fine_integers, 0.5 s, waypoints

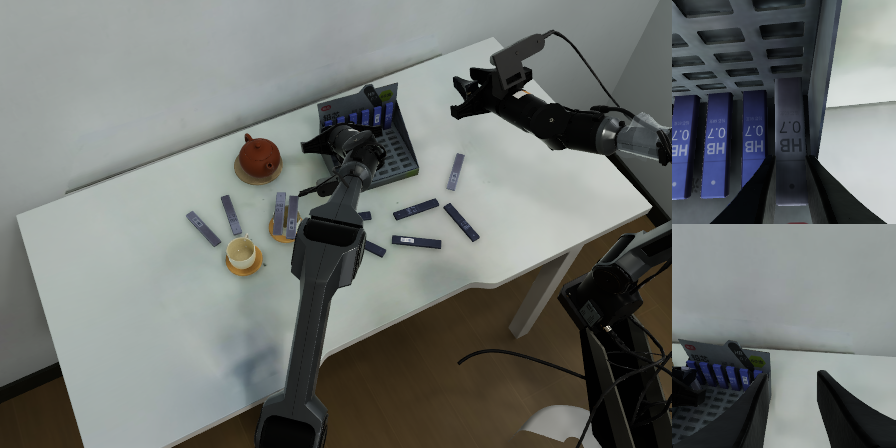R 400 -237 282, 94 6 -34, 8 -99 6, 32. L 539 -36 93, 78 -12 -62, 17 99 2, 17. Camera -250 365 1123, 48 -25 -84, -46 -89 0
40047,-23724,28233,25634,1586,18057,3160,53866,-3611,9288,1998,22310,-656,1702

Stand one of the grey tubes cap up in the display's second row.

39622,-22914,24153,25012,7260,15385,3250,54379,-3121,9116,1912,22265,-450,3202
